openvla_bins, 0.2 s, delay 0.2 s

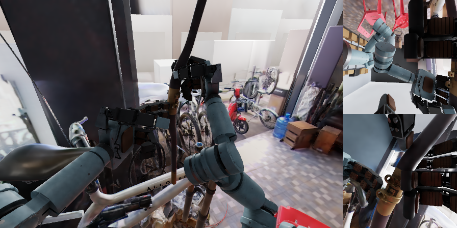R 6 -125 436, -100 -1 5, -5 43 -90, 22, tips -68 -79 101, -75 -114 113, -52 -123 110, -14 -81 61, 5 -92 53. L -13 27 355, 97 10 -21, 21 -4 98, 144, tips -81 48 121, -117 209 88, -91 219 85, -12 82 59, 8 91 52. Base. Head -15 25. Camera 1697, -1 -90 -44

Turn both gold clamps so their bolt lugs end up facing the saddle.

128 128 128 128 128 128 0 128 128 128 128 128 128 128 128 128 128 128 128 128 128 128 131 128 128 129 128 129 251 128 128 128 128 128 128 128 128 128 128 128 128 128 128 128 128 128 128 128 128
